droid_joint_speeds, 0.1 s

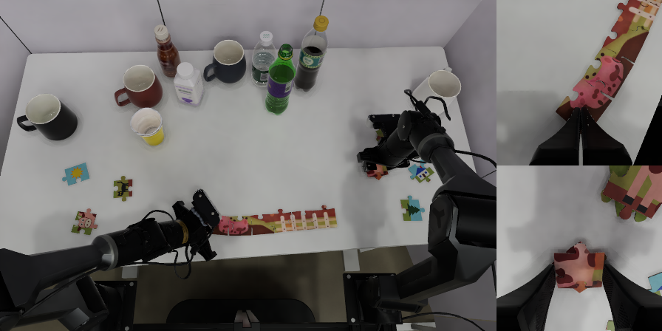R joints -9 101 -59 -1 53 -12, 304 -349 15, 0 1 -100, 6 -100 -1, 51. L joints -56 81 -26 7 8 -8, 159 67 14, 27 -45 -85, -84 -55 2, 0. Camera -3 -2 848, 35 -3 -94, -2 -100 2

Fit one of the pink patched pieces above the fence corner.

[0.00, -0.14, -0.15, 0.01, 0.29, -0.01, 0.56, 0.02, -0.01, 0.01, -0.06, 0.00, 0.08, 1.00]
